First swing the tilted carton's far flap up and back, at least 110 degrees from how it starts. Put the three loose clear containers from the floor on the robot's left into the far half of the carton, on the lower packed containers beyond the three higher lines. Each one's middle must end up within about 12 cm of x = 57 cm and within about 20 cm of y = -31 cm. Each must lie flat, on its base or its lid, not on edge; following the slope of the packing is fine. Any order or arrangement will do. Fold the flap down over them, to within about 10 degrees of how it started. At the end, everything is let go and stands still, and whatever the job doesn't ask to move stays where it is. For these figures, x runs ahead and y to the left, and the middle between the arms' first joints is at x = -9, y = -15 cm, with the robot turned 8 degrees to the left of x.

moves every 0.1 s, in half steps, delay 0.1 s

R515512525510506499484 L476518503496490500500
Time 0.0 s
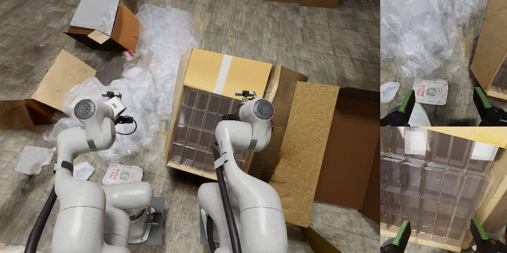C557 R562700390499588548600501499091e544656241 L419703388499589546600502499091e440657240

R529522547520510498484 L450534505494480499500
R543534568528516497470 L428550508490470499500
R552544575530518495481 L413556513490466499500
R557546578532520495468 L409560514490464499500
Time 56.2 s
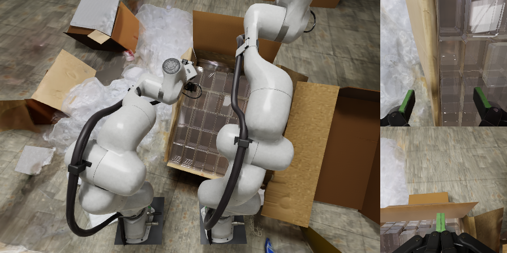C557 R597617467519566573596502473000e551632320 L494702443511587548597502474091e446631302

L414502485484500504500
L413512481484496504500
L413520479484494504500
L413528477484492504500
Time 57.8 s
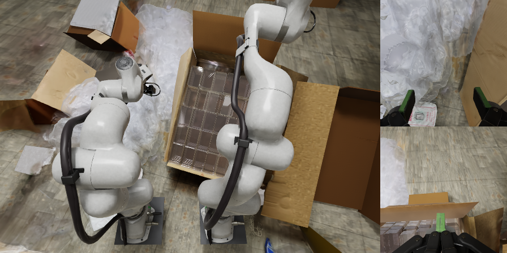C557 R597617467519566573596502473000e551632320 L437714440500594535600500499091e441630301

L416536451484488502500
L416536451484488502500
L416536451486488501500
L416538449486488501500
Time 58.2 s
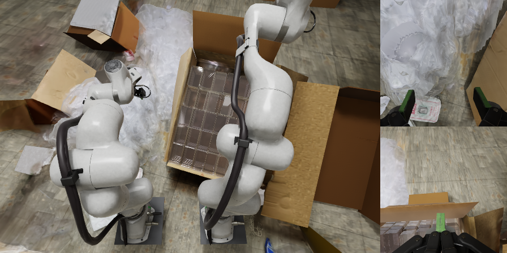C557 R597617467519566573596502473000e551632320 L424719437498595531600500508091e440630301

L416538449484488502500
L418538448484490502500
L420538450484490500500
L420540450484488500500
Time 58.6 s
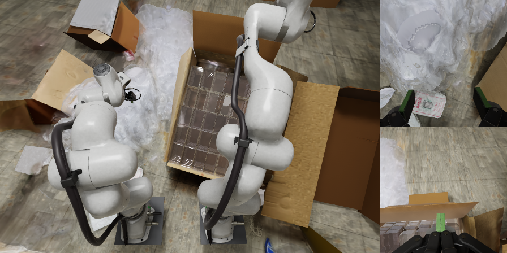C557 R597617467519566573596502473000e551632320 L410723432496596528599500516091e439630302

L420542452484488500500
L420544452484488500500
L420544452484488498500
L421544454486488498500
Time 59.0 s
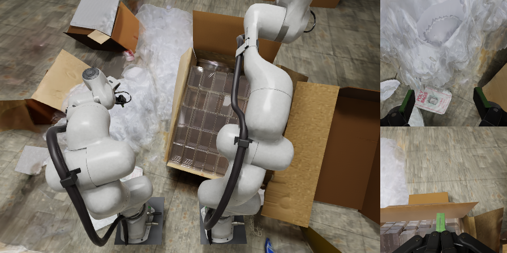C557 R597617467519566573596502473000e551632320 L398726427494597525597500524091e437630302

L421542454486488498500
L423542454486488498500
L423542454486488498500
L423542454486490498500
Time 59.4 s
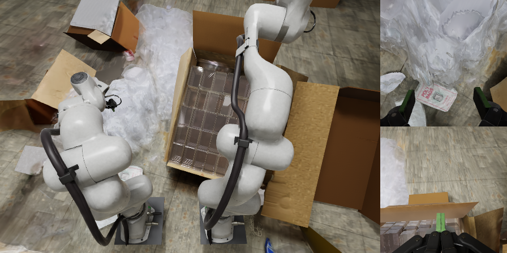C557 R597617467519566573596502473000e551632320 L385731421494598521595499532091e435630304

L423542456486490498500
L421540458486490498500
L421540460488488497500
L420538462488488497500
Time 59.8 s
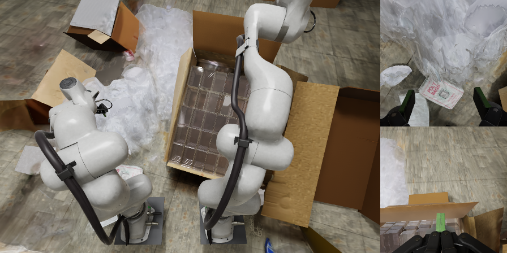C557 R597617467519566573596502473000e551632320 L371737414493598516591499541091e431630307

L418538463488488497500
L416538465490490497500
L416538465490490497500
L416538465490490497500
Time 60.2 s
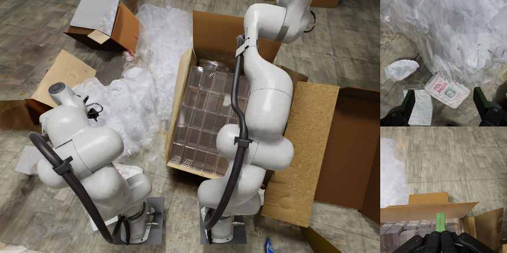C557 R597617467519566573596502473000e551632320 L359741407493599513587499549091e428631310

L416538465490490497500
L416540465490490497500
L418540463490490497500
L420544462491490495500
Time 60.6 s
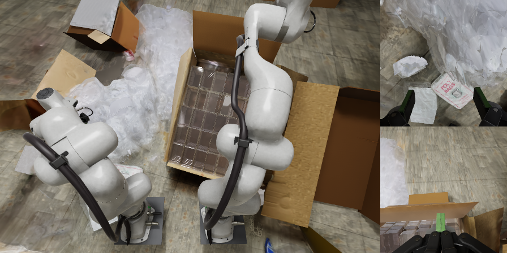C557 R597617467519566573596502473000e551632320 L346745400494599510583499556091e423632314

L420548462491490495500
L422550464491490495500
L426556468493492495500
L431562471496492496500
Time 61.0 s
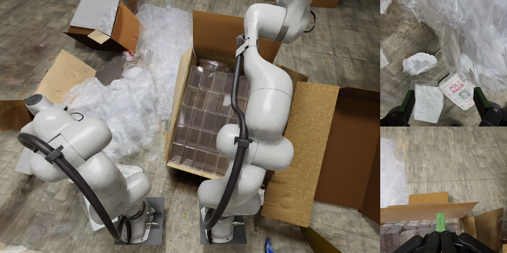C557 R597617467519566573596502473000e551632320 L334751393494600506578500562091e417634317

L433566471495492494500
L435570471495492494500
L435572471497492494500
L435572471497492494500
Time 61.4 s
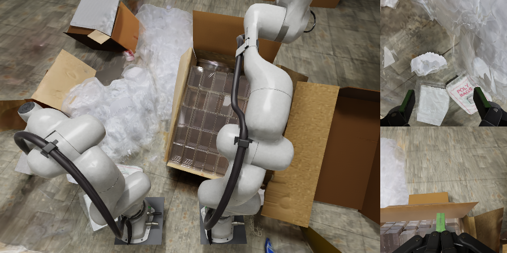C557 R597617467519566573596502473000e551632320 L324759386495600504574501567091e411637322

L436574471497492494500
L438574468497492494500
L438574468497492494500
L440576468497494494500
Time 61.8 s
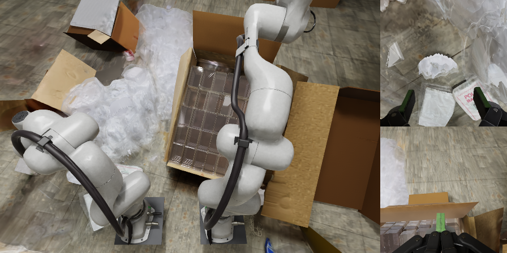C557 R597617467519566573596502473000e551632320 L315768380496600503569501572091e404641326

L440576466498494496500
L440576466498494496500
L442576466498492496500
L442578466497492494500
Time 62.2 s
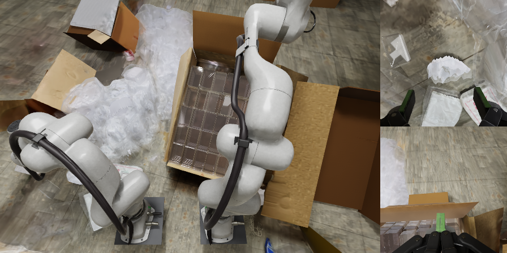C557 R597617467519566573596502473000e551632320 L307777373496600502566501575091e397645329

L442578466499494494500
L442578464499494494500
L442578462500494496500
L444578462500494496500
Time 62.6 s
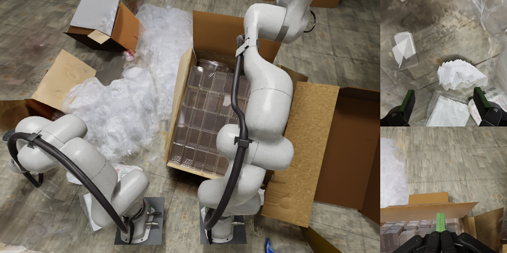C557 R597617467519566573596502473000e551632320 L297787365497600501561501579091e388652332

L446580464500494496500
L448580461501494494500
L448580461502494496500
L448580461502494496500
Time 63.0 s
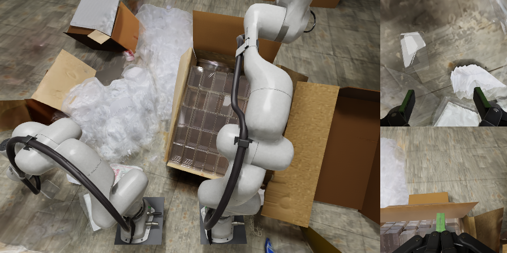C557 R597617467519566573596502473000e551632320 L290796356498600500556502583091e381660332

L450582461502494496500
L454578467502494496500
L466562482504496496500
L471556489504498496500
